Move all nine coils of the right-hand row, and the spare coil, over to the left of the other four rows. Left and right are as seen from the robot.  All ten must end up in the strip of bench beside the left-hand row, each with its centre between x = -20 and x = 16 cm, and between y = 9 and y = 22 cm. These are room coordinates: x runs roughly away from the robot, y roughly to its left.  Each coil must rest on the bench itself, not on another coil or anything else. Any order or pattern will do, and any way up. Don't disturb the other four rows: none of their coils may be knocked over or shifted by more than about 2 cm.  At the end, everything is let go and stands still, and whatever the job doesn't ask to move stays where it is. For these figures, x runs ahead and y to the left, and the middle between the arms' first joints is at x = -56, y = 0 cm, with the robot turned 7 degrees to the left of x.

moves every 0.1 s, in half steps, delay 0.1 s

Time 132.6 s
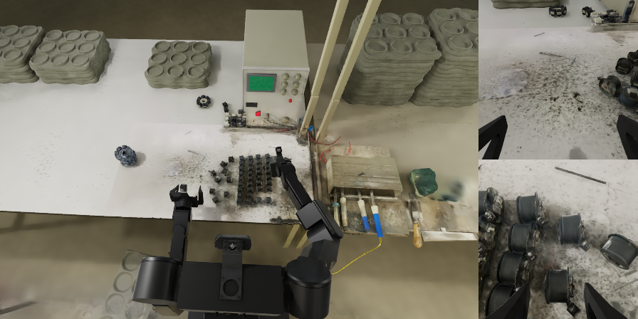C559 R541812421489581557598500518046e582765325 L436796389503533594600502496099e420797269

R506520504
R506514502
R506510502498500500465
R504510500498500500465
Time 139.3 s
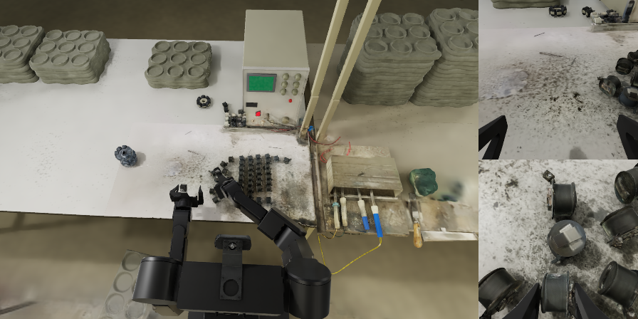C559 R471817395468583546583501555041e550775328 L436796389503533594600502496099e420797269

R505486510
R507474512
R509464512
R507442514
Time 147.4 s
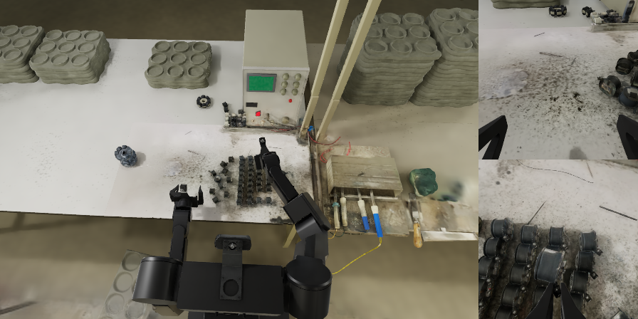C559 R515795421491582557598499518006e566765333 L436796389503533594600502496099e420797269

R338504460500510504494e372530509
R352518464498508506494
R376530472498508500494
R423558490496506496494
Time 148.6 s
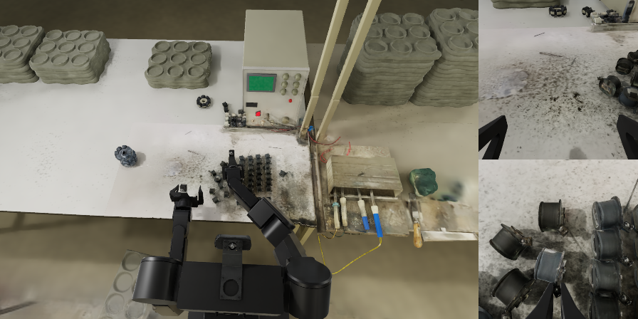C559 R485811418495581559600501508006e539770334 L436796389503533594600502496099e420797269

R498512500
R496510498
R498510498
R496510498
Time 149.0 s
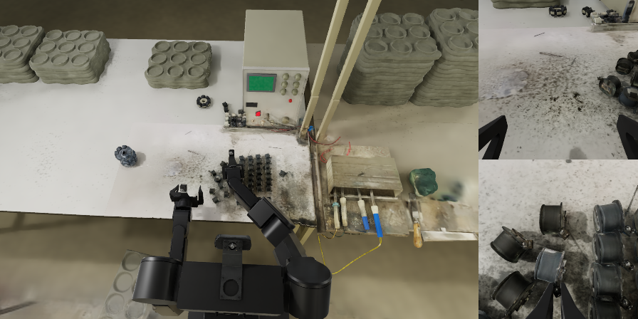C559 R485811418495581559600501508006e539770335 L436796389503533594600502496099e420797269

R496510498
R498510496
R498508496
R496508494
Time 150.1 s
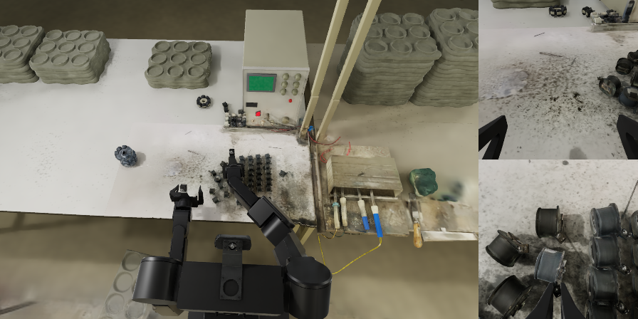C559 R485812419495581558600500508008e538770335 L436796389503533594600502496099e420797269

R508504498500500500514
R504484508
R503464514
R505452514506500502500
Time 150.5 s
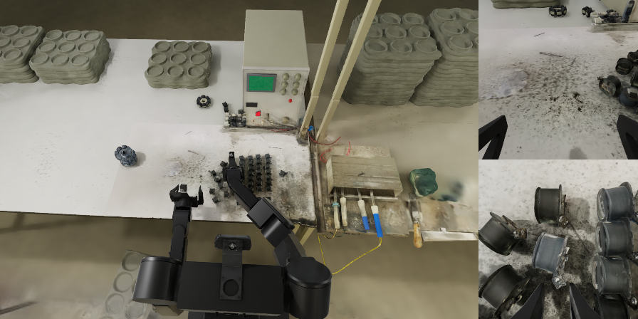C559 R486815417496584555600500509021e538770334 L436796389503533594600502496099e420797269

R505432516508500502500
R507414520510500501500
R519388525514496501500e546464530
R525372525514492501500e560460533
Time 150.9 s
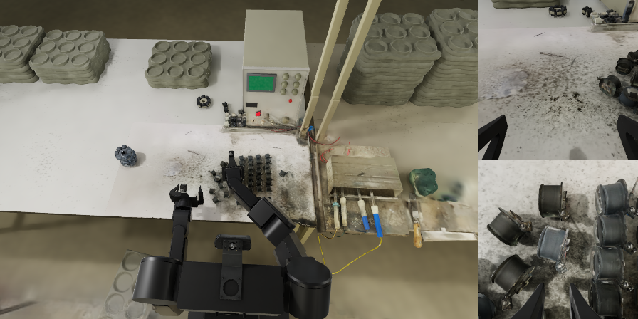C559 R486809415495585552600500509021e543769335 L436796389503533594600502496099e420797269

R575394518516476501524
R611424510516462503524
R654460500510464501514
R662474498508466502500
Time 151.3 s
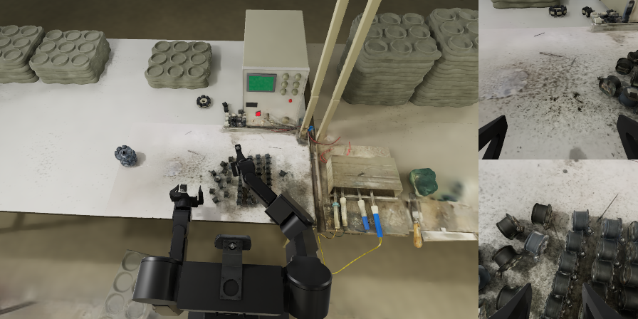C559 R503799415482584550594501533044e563764334 L436796389503533594600502496099e420797269

R644470495510464503500
R638466495510462501500
R644468497510464499500
R652472500510466499500e596446461
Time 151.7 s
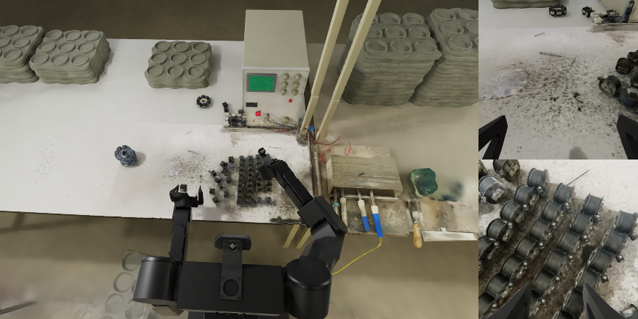C559 R527800409464583542579503561045e588758326 L436796389503533594600502496099e420797269

R649478510508472498500e573446474
R637484515506478500500
R579504524506490498500
R540524532506502498500
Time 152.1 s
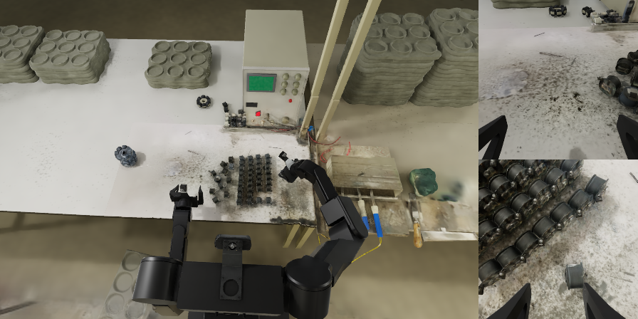C559 R550802410457582537567502574045e599751322 L436796389503533594600502496099e420797269

R497526520
R477514517
R477492515
R487484511
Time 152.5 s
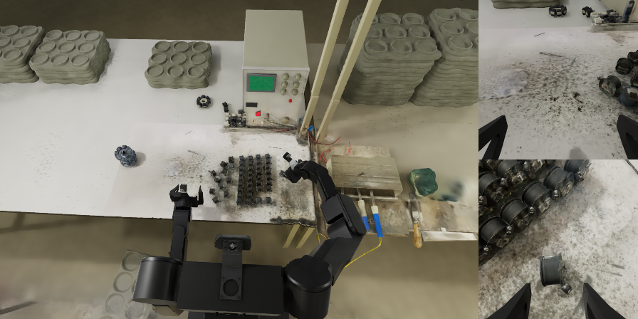C559 R550809411457582537567502574045e597751324 L436796389503533594600502496099e420797269

R493478510
R493476510
R493476512506498500500
R493476512506498500500
R492480508
R492480508
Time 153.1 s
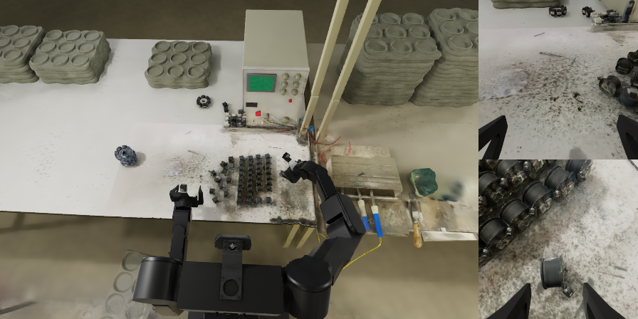C559 R550808411457582537567501574045e597751324 L436796389503533594600502496099e420797269

R494484506
R498492504
hold
hold
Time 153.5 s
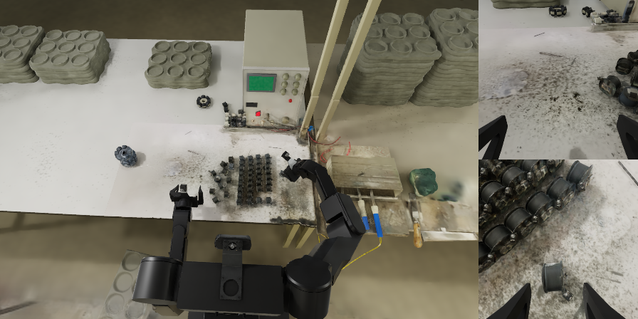C559 R549807412457582538566500575045e597751324 L436796389503533594600502496099e420797269

hold
R496514500500500500505
R494530500500500500505
R490540501
R490548501
R496544498
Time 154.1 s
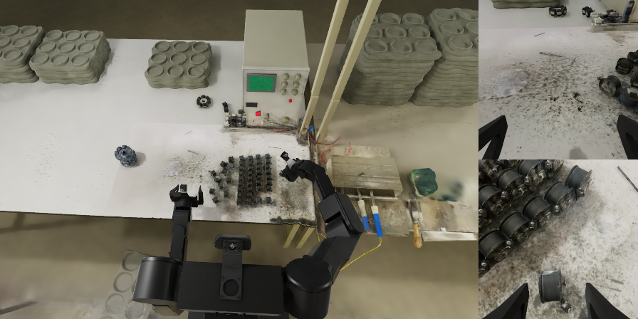C559 R547810414456581540566498575049e595751325 L436796389503533594600502496099e420797269

R498536498
R502528496
R504522494
R502516494496500498463
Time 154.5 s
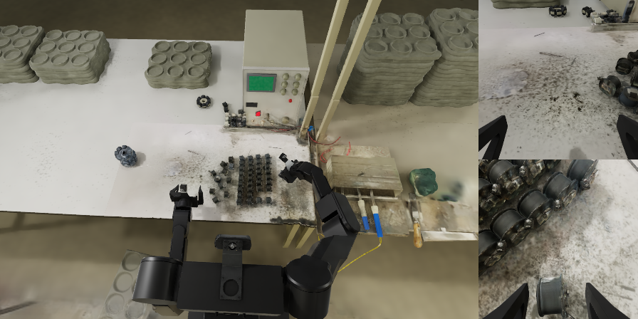C559 R547813414457581539566499575049e593752327 L436796389503533594600502496099e420797269

R502516496496500498463
R502514496496500500476
R502514496496502500486
R502514496498502500486
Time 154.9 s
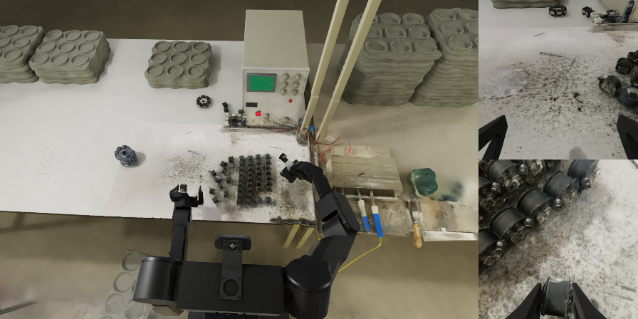C559 R547813414456581539566499575026e593752327 L436796389503533594600502496099e420797269

R500510496498500500486
R508498498
R514486501
R520456499
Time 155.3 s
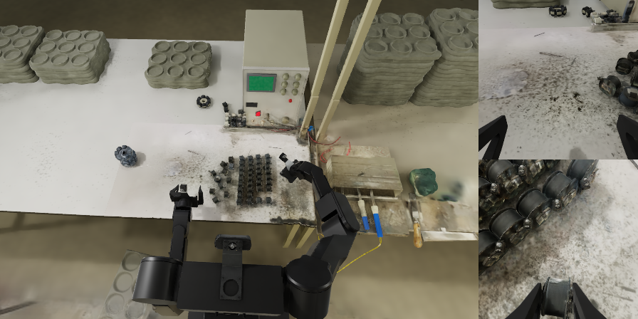C559 R547813414456582538566500575026e594751327 L436796389503533594600502496099e420797269

R526428495
R524416499508500500490
R524422505510500501490
R512446507508500504490
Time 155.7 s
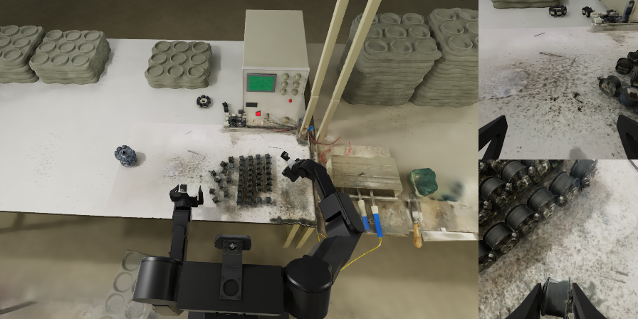C559 R549806411457583535566502575026e596750325 L436796389503533594600502496099e420797269

R509462510508500502490
R508470508506502502490
R510472507506502502490
R508472508506500502490
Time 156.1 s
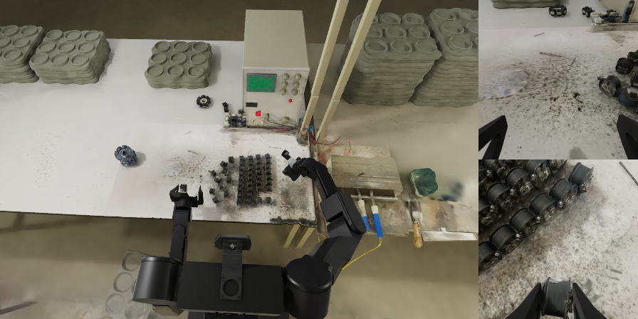C559 R549804412457583535566502575026e597749325 L436796389503533594600502496099e420797269

R510474507506500502490
R510478507
R506484506
R500492502
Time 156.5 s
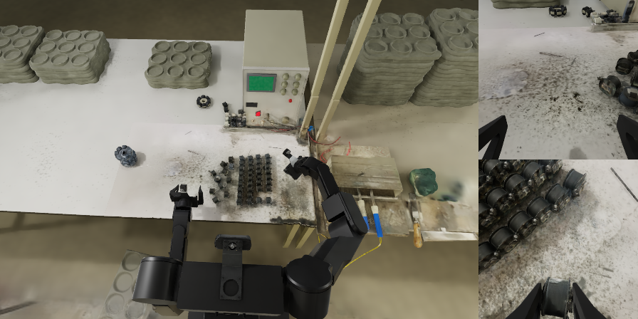C559 R551801413457582537566500575026e598749324 L436796389503533594600502496099e420797269

hold
hold
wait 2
R483498489500506500490
R463498478500512500490
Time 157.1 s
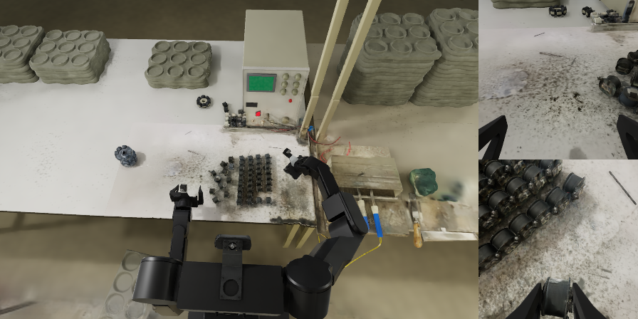C559 R551800413459582539569500573026e598750323 L436796389503533594600502496099e420797269

R415500446500514502490
R384506426498520502490
R351498414502518504490
R333486416504520506490
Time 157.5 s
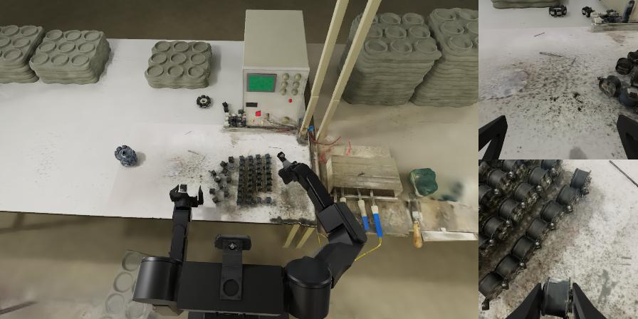C559 R539801403471584546583498556026e595759317 L436796389503533594600502496099e420797269

R319482413505518510490
R323486411503518510490
R333498408500520506490e378584494
R333502408500520506490e362576497
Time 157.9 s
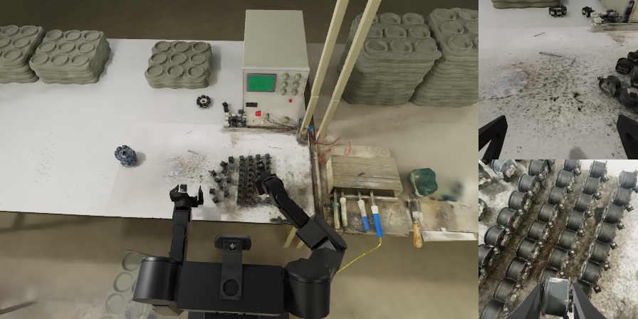C559 R513797390483582555594496535026e579774315 L436796389503533594600502496099e420797269

R333506407497520510490
R341506410496522506490
R356514419498520506490
R364526427496518504490
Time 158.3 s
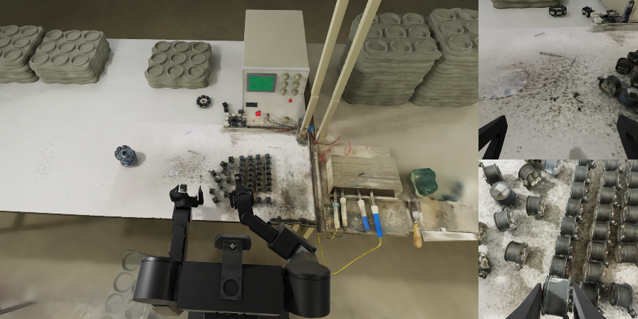C559 R490796377491580559598499517026e557784314 L436796389503533594600502496099e420797269

R409560453492512498490
R433580475492502498490
R472582495494502496490
R486578497492500496490
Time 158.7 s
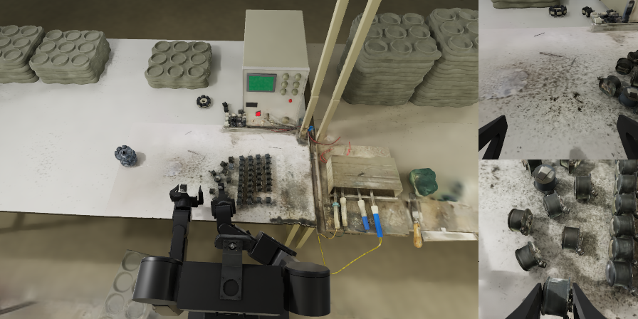C559 R475807371494580559600500510026e540789310 L436796389503533594600502496099e420797269

R486552499
R486536497
R492526498
R498524496
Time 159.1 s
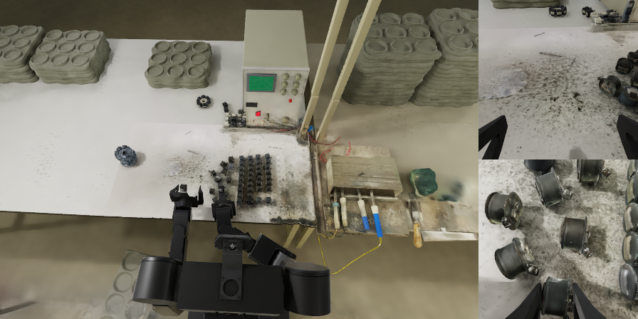C559 R475813373494580559599500510026e539789309 L436796389503533594600502496099e420797269

R500524492e502498502
R497524488e502498502
R497522490
R499522490
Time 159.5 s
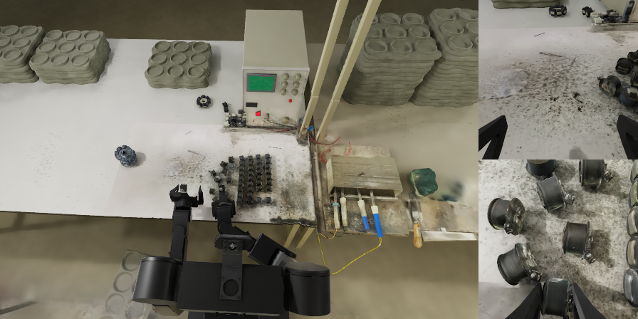C559 R474813374493580559600502510026e539789309 L436796389503533594600502496099e420797269

R499522490
R501520490
R501520490
R501520490
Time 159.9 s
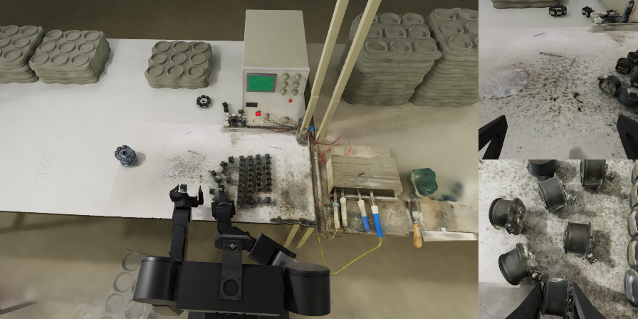C559 R474813374493580559599502510026e539789309 L436796389503533594600502496099e420797269

R501520490
R501520490
R501520490
R501520490
R501520490
R505520490496500496517
R510520491496500496517
R510518491496500496514
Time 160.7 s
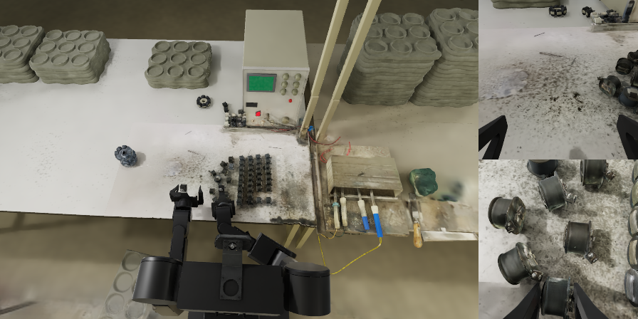C559 R475815373494581558599500510040e540789309 L436796389503533594600502496099e420797269

R504506496
R500490496
R502478498
R500454502
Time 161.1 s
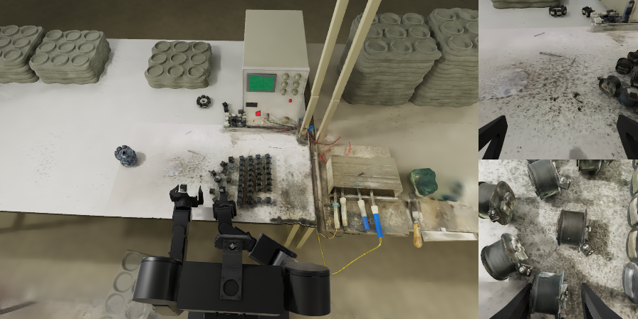C559 R476816372495584555600499510042e541788310 L436796389503533594600502496099e420797269

R498434506506498504500e510480536
R495404510510496505500e512472547
R500390508510496503500
R540394492514492505518
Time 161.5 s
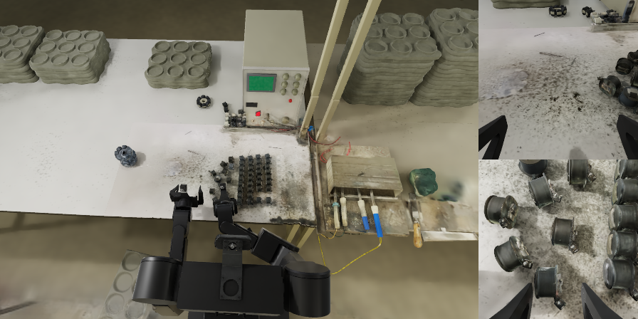C559 R478803372496584555600498509042e545787312 L436796389503533594600502496099e420797269

R579406476516488505518
R612438466516490503510
R609472448503502518500e574540390
R593466469512494503500e583506440
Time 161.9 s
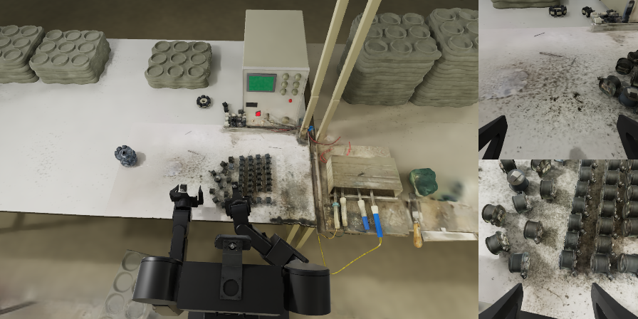C559 R494794365490580559598498519059e555790303 L436796389503533594600502496099e420797269

R581462482512500507500
R549474481508496504500
R537480486506500502500
R516482493504500504500
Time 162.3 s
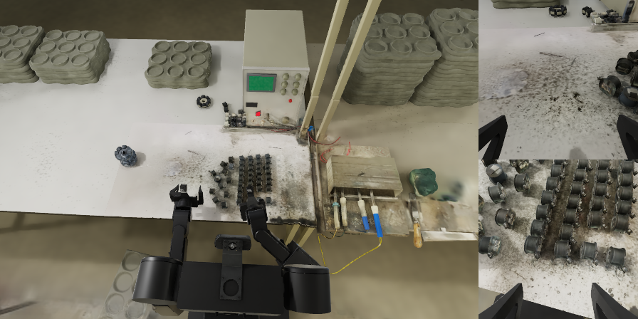C559 R507790363490577563598498519059e567790296 L436796389503533594600502496099e420797269

R504488494
R502490498
R502490498
R502490498
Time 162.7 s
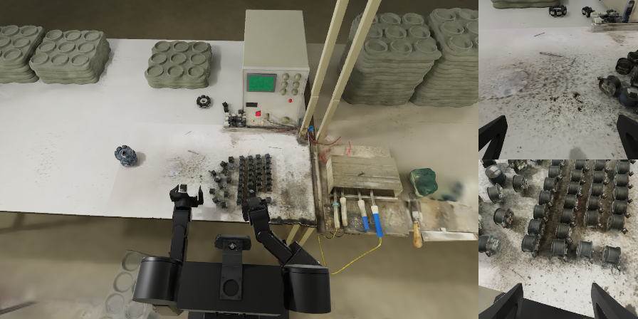C559 R507790363489577563598498520059e569789296 L436796389503533594600502496099e420797269

R502490498
R500492498
R500496498
hold
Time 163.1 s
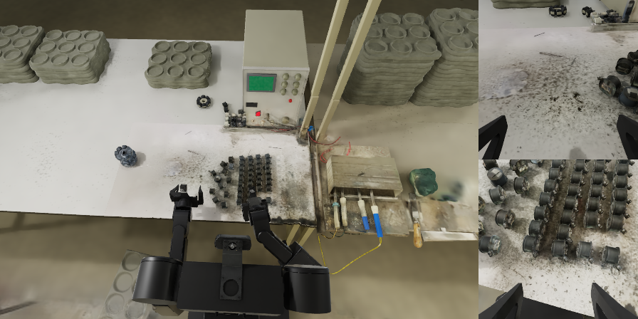C559 R507789362488576564598499520059e569790295 L436796389503533594600502496099e420797269

hold
hold
hold
hold
